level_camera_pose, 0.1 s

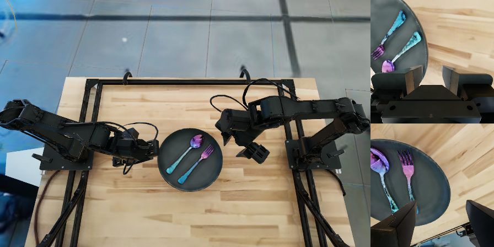R 160 803 260, -27 95 -15, 72 10 -68, 49. L -136 878 247, 47 88 4, -87 47 -11, 31. Camera 1030, 0 91 40, 100 0 0
R540701315473595485572510432049 L466720312547588504413547489031

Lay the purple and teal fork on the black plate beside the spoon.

done
